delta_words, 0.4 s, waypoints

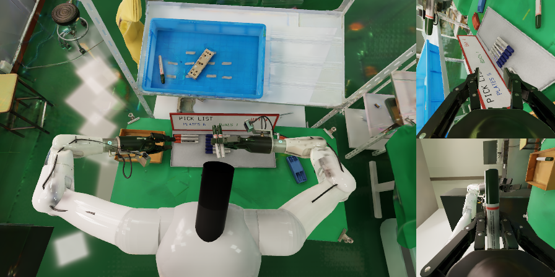R 34 915 308, -100 1 7, 1 100 0, 17. L -159 1011 332, 84 50 20, -37 81 -46, 46. Camera 1247, 1 94 33, 100 -1 0

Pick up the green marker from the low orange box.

R close 17 L left 87 down 60 away 38 tipnear 11 ccw 14 tipleft 16 close 1
